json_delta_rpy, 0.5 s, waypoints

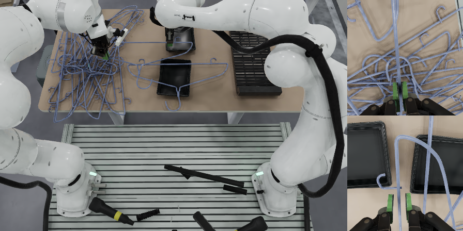R 539 28 116, 0 0 -100, -100 -2 0, 17. L 460 295 119, -8 -2 -100, -95 29 7, 4. Camera -192 7 945, 42 0 -91, 0 -100 0

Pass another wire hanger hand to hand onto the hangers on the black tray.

{"right": {"position": {"x": 1.3, "y": 1.0, "z": -1.0}, "rotation": {"roll": -0.2, "pitch": -0.2, "yaw": -0.7}, "grip": 0.00}, "left": {"position": {"x": 0.9, "y": -0.2, "z": 2.5}, "grip": 0.24}}
